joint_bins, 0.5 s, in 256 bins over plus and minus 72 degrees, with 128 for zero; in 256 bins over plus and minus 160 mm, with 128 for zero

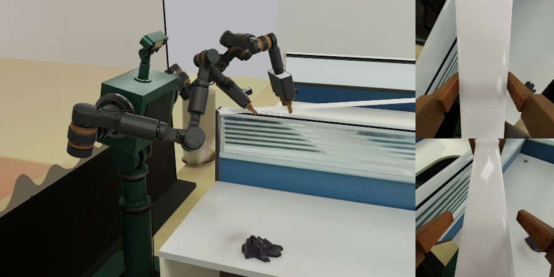R joints -4 112 55 -91 24 113 28, 482 75 402, 58 40 -71, 57 -82 0, 72. L joints -54 99 32 -48 -129 92 -80, 608 155 396, 23 16 -96, 56 -83 0, 46. Base. Camera 951 -1670 939, -33 88 -34, 94 35 0

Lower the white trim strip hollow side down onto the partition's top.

128 128 128 128 128 128 129 4 128 128 128 128 128 128 128 2 128 128 128
